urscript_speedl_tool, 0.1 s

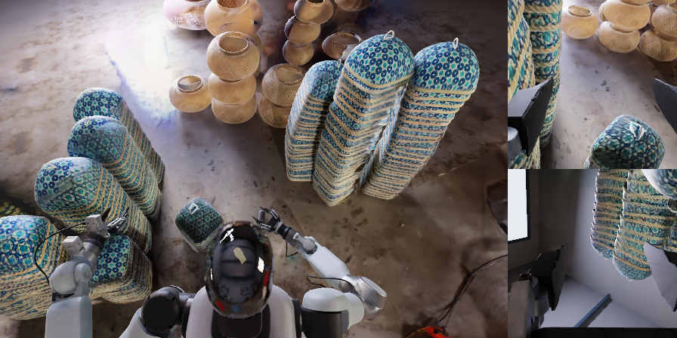R 14 1286 593, -80 1 61, -60 14 -79, 59. L -526 980 468, 10 35 93, 98 -17 -4, 76. Camera 1604, 0 83 55, 100 0 0

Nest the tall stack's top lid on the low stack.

speedl(in_tool([0.000, 0.000, 0.000, 0.00, 0.00, 0.00]), a=5) # right
rq_move(88) # right
speedl(in_tool([0.159, -0.124, -0.148, 0.10, 0.00, 0.03]), a=5) # left
rq_move(44) # left
